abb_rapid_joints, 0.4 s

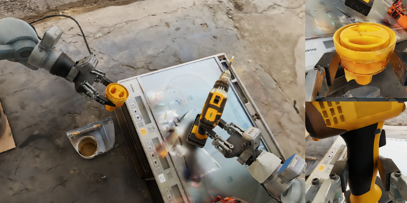R joints -71 41 38 77 32 4 -69, 450 -341 326, 52 78 -35, 83 -56 -2, 38. L joints 17 -56 45 -68 -55 6 53, 449 -66 272, -7 -93 -36, -93 -7 37, 62. Camera 213 -130 863, 41 -8 -91, 27 -94 20
T_ROB_R: MoveAbsJ [-71.4,40.8,37.9,76.7,32.3,4.4,-69.3], vmax, fine, tool0;
T_ROB_R: g_MoveTo 37.7;
T_ROB_L: MoveAbsJ [16.9,-55.8,45.4,-67.9,-55.0,6.3,53.1], vmax, fine, tool0;
T_ROB_L: g_MoveTo 62.2;

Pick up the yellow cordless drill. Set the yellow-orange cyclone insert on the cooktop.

T_ROB_R: MoveAbsJ [-68.7,48.2,37.2,68.3,40.6,6.7,-74.6], vmax, fine, tool0;
T_ROB_R: g_MoveTo 0.0;
T_ROB_L: MoveAbsJ [13.8,-71.8,44.7,-42.0,-47.3,-24.1,63.7], vmax, fine, tool0;
T_ROB_L: g_MoveTo 21.9;
